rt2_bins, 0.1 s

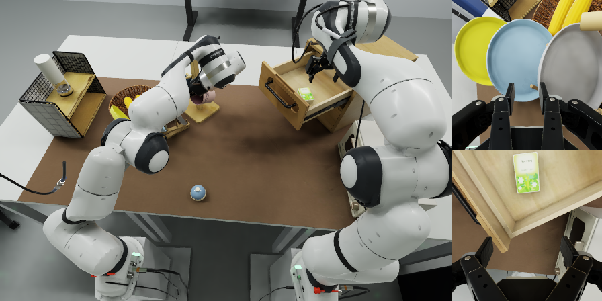R 584 -356 380, 1 1 -100, 10 -99 -1, 88. L 602 222 218, -15 82 -56, 72 -30 -62, 34. Camera -143 -47 998, 54 3 -84, 7 -100 0

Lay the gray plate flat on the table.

0 128 128 128 128 128 128 0 129 128 126 128 128 128 155
